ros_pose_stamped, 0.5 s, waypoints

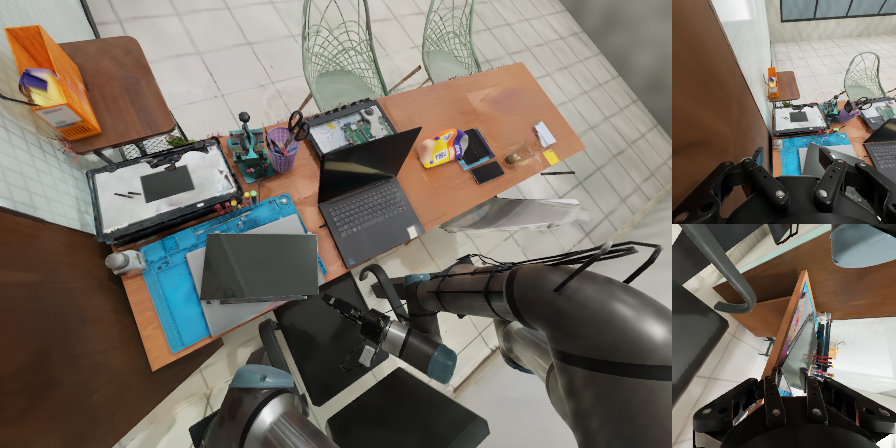R 189 63 61, 73 47 -50, 42 28 87, 40. L 380 429 462, 56 -3 -83, -9 -100 -3, 88. Camera 268 168 716, 16 -32 -93, -44 -87 22
right_pose: {position: {x: 0.1891, y: 0.0631, z: 0.0611}, orientation: {x: 0.413, y: 0.762, z: 0.438, w: 0.240}}
right_gripper: {position: 0.0398}
left_pose: {position: {x: 0.3804, y: 0.4294, z: 0.4622}, orientation: {x: -0.955, y: 0.048, z: -0.293, w: 0.001}}
left_gripper: {position: 0.0876}

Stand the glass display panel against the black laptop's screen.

right_pose: {position: {x: 0.2174, y: 0.0813, z: 0.0335}, orientation: {x: 0.414, y: 0.760, z: 0.441, w: 0.239}}
right_gripper: {position: 0.0403}
